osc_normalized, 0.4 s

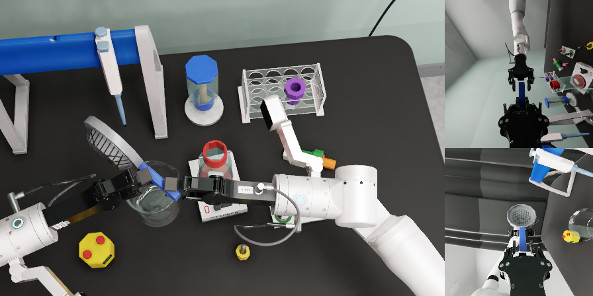R 433 18 287, 16 98 7, 13 5 -99, 37. L 449 64 291, 34 -94 1, 13 4 -99, 18. Camera 179 -19 1007, 39 -4 -92, -11 -99 0

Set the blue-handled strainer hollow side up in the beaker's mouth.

[0.007, 0.026, 0.003, 0.000, 0.001, -0.004, -0.07, 0.000, 0.000, 0.000, 0.000, 0.000, 0.000, 0.90]
